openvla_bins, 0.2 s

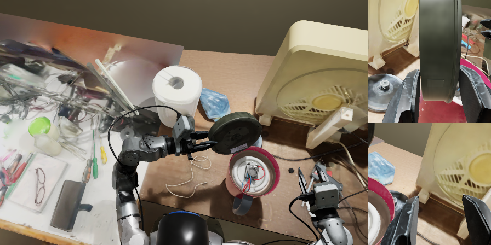R 337 129 652, -7 -81 58, 95 -23 -21, 37. L 78 48 691, 98 -14 17, 22 70 -68, 30. Camera 937, 0 -43 -90

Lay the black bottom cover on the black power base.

146 132 139 127 110 150 112 120 121 133 138 119 106 0
